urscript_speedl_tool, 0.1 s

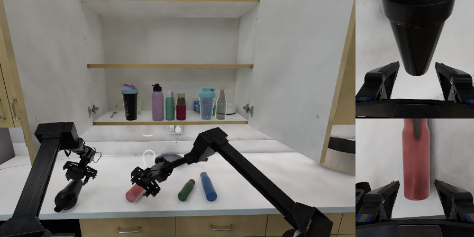R -189 566 806, -39 71 58, 73 63 -28, 68. L -515 553 845, -47 87 16, -88 -45 -14, 68. Camera 627, 0 25 97, 100 0 0

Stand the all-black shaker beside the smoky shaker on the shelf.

speedl(in_tool([-0.005, 0.004, 0.045, 0.00, 0.00, 0.00]), a=5) # right
rq_move(0) # right
speedl(in_tool([-0.004, 0.003, 0.025, 0.00, 0.00, 0.00]), a=5) # left
rq_move(0) # left
